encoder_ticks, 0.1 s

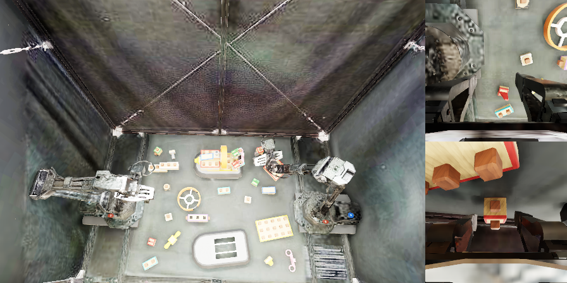R joints -41 10 52 -129 29 154, 314 -225 34, 73 25 -64, -32 95 0, 53. L joints 1 -44 43 0 90 -90, -2 335 199, -1 0 -100, 0 -100 0, 53. Camera -219 19 1228, 44 2 -90, 3 -100 0
1580,2162,2643,578,2383,3800,53,2064,1549,2537,2043,3075,1028,53

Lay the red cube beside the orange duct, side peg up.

1576,2184,2640,557,2390,3823,53,2064,1549,2537,2043,3075,1028,53
